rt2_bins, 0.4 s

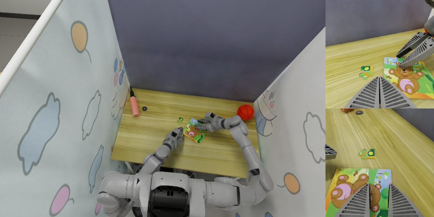R 508 -200 23, 30 54 -79, 87 -49 0, 42. L 444 -79 55, 75 -38 -54, -45 -89 0, 0. Camera -85 33 1292, 48 2 -88, 8 -100 2

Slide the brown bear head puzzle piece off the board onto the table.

0 128 128 128 128 128 128 182 128 128 128 128 128 128 255
